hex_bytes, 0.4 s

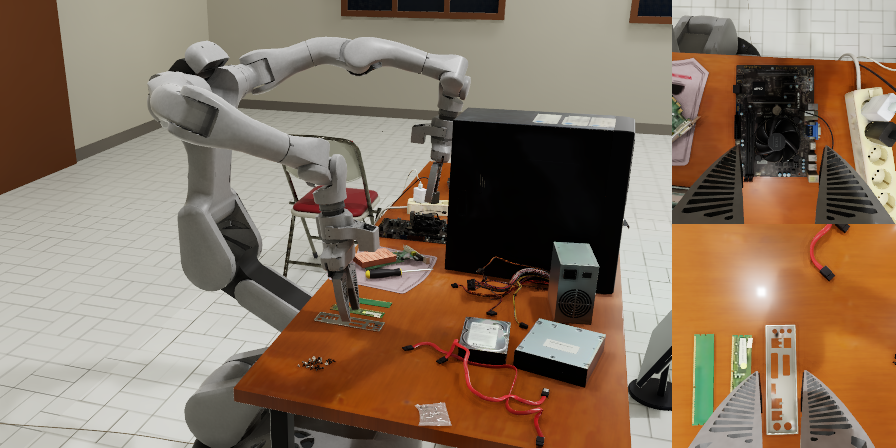R 33 772 1533, 16 99 -6, -35 0 -94, 55. L 293 682 2141, -14 99 4, 29 0 96, 102. Camera 807, 0 34 94, 100 0 0

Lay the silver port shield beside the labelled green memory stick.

8A18A64D27FC80280387C800800800800800800253
